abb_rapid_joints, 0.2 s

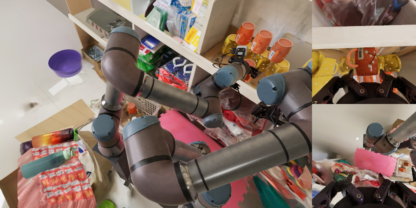R joints 45 -125 105 -70 -90 -45, 253 -344 1077, 0 0 -100, -1 100 0, 88. L joints 25 -74 101 -173 -46 -22, 577 -203 1063, 89 -24 -40, 28 96 6, 88. Camera -248 -144 1723, 49 28 -82, 49 -87 0
T_ROB_R: MoveAbsJ [45.2,-124.8,105.2,-69.7,-90.1,-44.8], vmax, fine, tool0;
T_ROB_R: g_MoveTo 87.6;
T_ROB_L: MoveAbsJ [25.0,-73.5,101.2,-172.7,-45.6,-22.0], vmax, fine, tool0;
T_ROB_L: g_MoveTo 87.6;

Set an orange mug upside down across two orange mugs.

T_ROB_L: MoveAbsJ [23.9,-72.1,101.4,-174.6,-41.3,-25.0], vmax, fine, tool0;
